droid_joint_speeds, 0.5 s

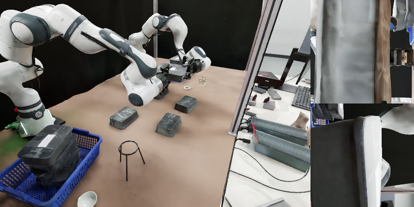R joints 9 35 18 -101 100 113 130, 582 -26 292, -1 100 0, 1 0 100, 88. L joints -7 49 -16 -81 -90 100 -139, 633 49 298, -16 -98 10, -1 -10 -100, 57. Camera 948 -853 630, -42 75 -51, 87 49 0

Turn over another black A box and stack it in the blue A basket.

[0.00, 0.00, 0.00, -0.01, 0.00, 0.00, 0.00, 0.46, 0.00, 0.00, 0.00, 0.00, 0.00, 0.00, 0.00, 0.79]
